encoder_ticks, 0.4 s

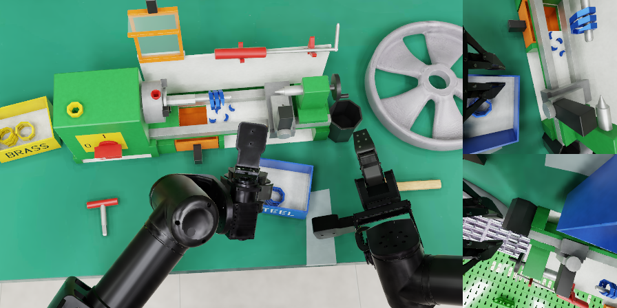R joints -55 -45 114 -101 4 61 -41, 532 -226 79, 98 12 -14, 9 33 94, 37. L joints -23 11 -40 -92 74 56 63, 475 -4 52, 53 -9 -85, -18 -98 0, 21. Camera 139 38 1089, 35 -1 -94, -3 -100 0
1427,1539,3349,902,2089,2742,1580,37,1781,2169,1588,999,2894,2689,2769,21

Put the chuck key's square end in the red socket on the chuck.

1427,1539,3349,902,2089,2742,1580,40,1759,2184,1652,931,3096,2760,2924,22
